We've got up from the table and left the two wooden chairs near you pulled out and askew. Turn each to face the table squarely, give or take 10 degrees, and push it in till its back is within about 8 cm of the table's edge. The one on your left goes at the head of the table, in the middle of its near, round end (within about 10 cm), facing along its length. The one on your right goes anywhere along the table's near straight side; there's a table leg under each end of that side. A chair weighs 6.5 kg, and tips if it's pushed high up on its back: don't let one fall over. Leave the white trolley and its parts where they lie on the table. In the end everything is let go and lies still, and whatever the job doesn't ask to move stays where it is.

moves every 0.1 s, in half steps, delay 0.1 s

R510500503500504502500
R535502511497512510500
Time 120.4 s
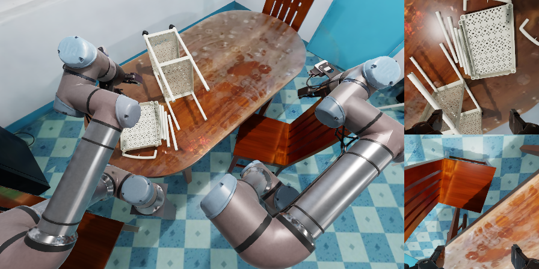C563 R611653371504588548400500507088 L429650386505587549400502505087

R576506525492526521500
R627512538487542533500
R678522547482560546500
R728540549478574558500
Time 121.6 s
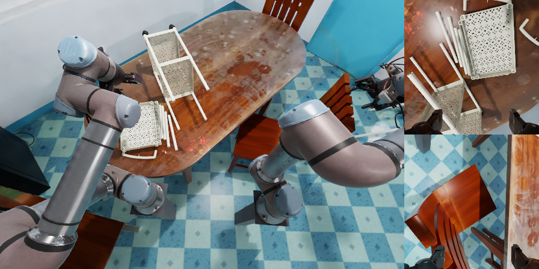C563 R678671379480592533445462574088 L429650386505587549400502505087

R689614455484560545500
R675616450484558543500
R662614447484554541500
R629596454487544533500
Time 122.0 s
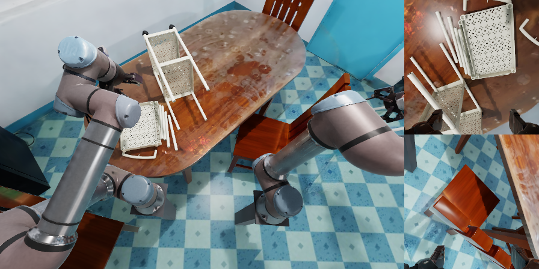C563 R701685374471590532473460588088 L429650386505587549400502505087

R588566466492530523500
R552540479495518514500
R527522488497510508500
R514510495
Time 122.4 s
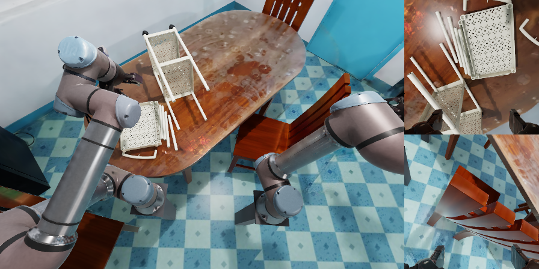C563 R711692370467589533487461591088 L429650386505587549400502505087

R506506497
R504502498
hold
hold
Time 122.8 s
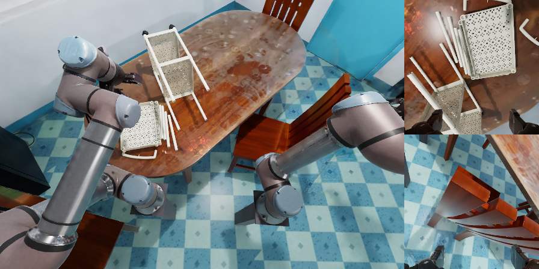C563 R712693370467588533489462592088 L429650386505587549400502505087

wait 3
R502512504500500502500
R511544515499504510500
R519594530498510524500
R528654549494518540500
R528714565491524555500
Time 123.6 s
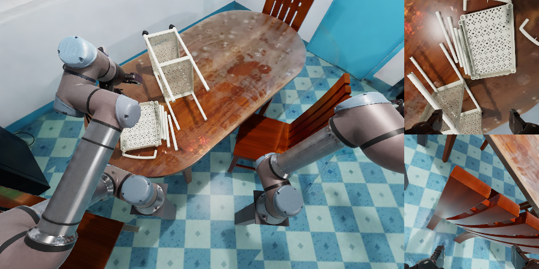C563 R714700372462586534494462592088 L429650386505587549400502505087

R521768576486530567500
R512720561487524555500
R498750562482528561500
R480772562480528564500
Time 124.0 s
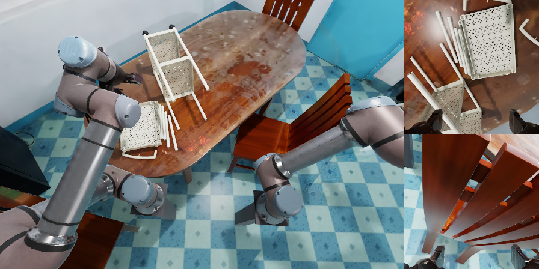C563 R717728380446576535514467594088 L429650386505587549400502505087

R477720548483524553500
R461744549479524556500
R446750543477524558500
R453698534482518546500
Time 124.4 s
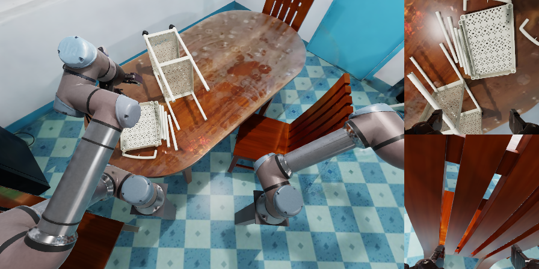C563 R714754385434566535529479593088 L429650386505587549400502505087

R443698531480518546500
R443676525482516541500
R448646519485514533500
R461602512488510523500
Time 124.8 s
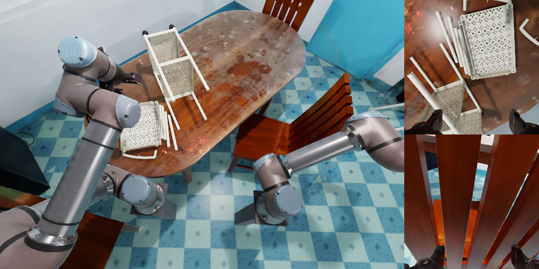C563 R708778389425555536539493592088 L429650386505587549400502505087

R475562508493506515500
R486534505495502508500
R492516503
R496508504
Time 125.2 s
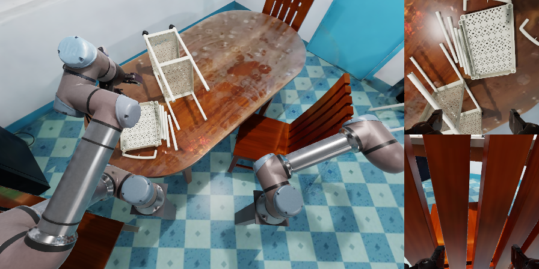C563 R705788390422550537542500591088 L429650386505587549400502505087

R496504502
hold
hold
hold
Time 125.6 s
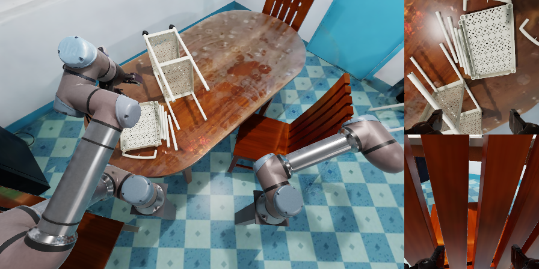C563 R704789390421550536542500591088 L429650386505587549400502505087

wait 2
R494500503500500500476
R485500507502500500476
R475500512502500500476
R468498517
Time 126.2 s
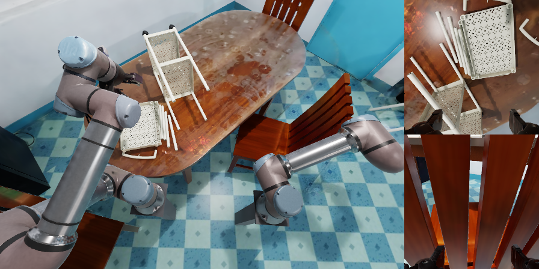C563 R703789390421550536542501591074 L429650386505587549400502505087

R468494519502500498490
R468494517
R470494515
R473496514
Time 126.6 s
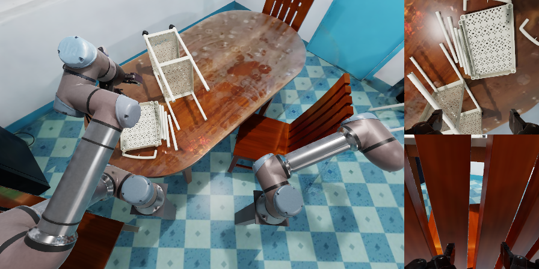C563 R699789392421550536542500591064 L429650386505587549400502505087

R473496514
R473496514
R473496510
R473496508
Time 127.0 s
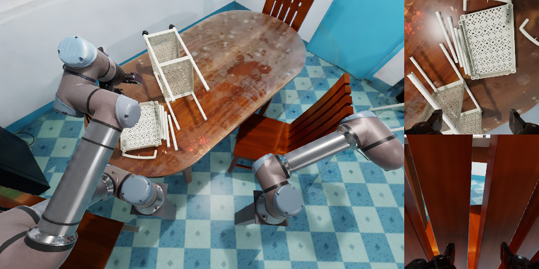C563 R695789394421550536542500591064 L429650386505587549400502505087

R474496504
R474496502
R472496499
R472496499
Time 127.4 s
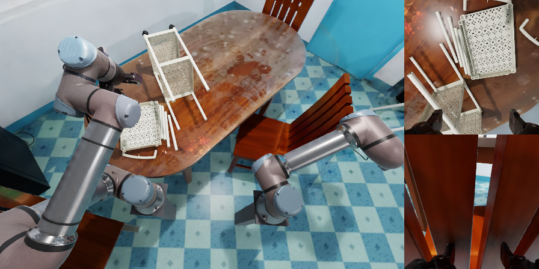C563 R692790394422550536542499591064 L429650386505587549400502505087

R468496499
R468494499
R468494499
R468494499
